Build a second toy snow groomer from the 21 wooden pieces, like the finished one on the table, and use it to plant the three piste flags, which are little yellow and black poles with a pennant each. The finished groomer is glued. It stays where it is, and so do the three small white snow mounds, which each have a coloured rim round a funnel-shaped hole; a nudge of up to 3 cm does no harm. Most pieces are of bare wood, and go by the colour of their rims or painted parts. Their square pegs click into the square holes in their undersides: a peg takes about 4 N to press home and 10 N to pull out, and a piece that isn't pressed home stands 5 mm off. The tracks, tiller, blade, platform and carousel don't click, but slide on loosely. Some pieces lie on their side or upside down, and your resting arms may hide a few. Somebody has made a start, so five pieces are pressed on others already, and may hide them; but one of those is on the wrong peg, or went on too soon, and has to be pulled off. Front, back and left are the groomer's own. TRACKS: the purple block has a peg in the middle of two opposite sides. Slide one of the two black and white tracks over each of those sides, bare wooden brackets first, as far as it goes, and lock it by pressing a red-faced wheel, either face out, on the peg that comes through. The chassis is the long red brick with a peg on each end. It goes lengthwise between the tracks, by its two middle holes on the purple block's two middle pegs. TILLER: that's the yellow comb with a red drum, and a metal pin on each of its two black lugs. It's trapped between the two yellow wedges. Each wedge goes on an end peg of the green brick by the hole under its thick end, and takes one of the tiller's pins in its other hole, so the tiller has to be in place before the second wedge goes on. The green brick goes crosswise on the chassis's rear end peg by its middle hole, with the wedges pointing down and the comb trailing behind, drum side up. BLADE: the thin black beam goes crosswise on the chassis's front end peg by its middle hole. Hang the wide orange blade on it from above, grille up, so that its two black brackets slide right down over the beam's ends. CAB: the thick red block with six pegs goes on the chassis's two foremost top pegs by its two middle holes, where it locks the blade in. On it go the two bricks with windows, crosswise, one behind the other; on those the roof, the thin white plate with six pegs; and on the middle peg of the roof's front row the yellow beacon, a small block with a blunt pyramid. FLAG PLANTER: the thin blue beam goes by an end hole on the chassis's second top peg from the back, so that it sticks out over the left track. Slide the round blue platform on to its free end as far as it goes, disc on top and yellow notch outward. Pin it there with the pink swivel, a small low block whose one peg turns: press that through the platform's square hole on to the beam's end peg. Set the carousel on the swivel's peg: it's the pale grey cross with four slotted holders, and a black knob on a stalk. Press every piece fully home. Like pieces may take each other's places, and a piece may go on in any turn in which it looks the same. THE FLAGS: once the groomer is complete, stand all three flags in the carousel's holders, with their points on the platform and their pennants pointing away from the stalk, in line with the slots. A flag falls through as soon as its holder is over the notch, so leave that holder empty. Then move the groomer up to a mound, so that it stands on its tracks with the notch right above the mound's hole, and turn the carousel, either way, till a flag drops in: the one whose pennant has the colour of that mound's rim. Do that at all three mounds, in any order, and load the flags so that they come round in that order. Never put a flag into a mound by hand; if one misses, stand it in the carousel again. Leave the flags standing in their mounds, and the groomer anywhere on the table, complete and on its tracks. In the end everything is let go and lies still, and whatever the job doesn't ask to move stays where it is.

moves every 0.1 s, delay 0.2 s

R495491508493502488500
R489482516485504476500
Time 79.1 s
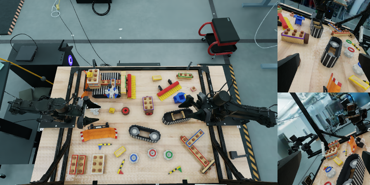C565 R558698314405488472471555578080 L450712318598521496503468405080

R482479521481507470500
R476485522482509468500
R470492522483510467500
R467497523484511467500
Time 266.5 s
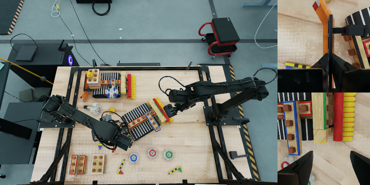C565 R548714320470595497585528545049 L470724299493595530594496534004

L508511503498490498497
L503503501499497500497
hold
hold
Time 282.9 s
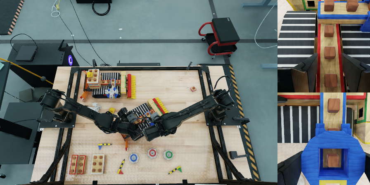C565 R527731303488597521587500550071 L501736314561570537551501414031

R504502495
R502502497
hold
hold
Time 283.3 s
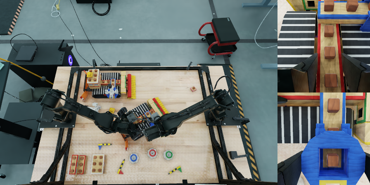C565 R527731302487596524587500550071 L501735314561570537551501414031

hold
hold
R501501500500501499514 L501500500500500500519
R500501499500501499510 L501500500500500500519
R500501500500500500509 L501500499500500500517
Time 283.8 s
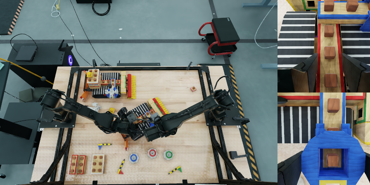C565 R527731302487596524587500549071 L501736314561570537551501414032

hold
hold
hold
hold
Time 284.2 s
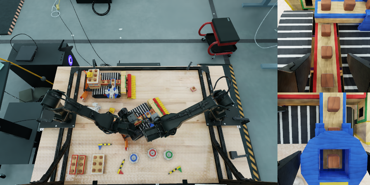C565 R527732302487596524587500549079 L501736313561571536550501413049

R501492498 L495494497
R502485496 L490489495
R503474493 L483483491
R505468492 L479478489
R504478495 L486485493
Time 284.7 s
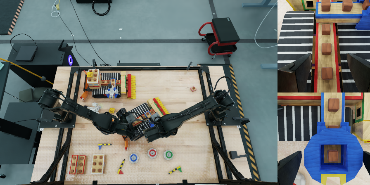C565 R527728301487596524587499549079 L499733311561571536550501413049

R501492499 L495495497
hold
hold
hold
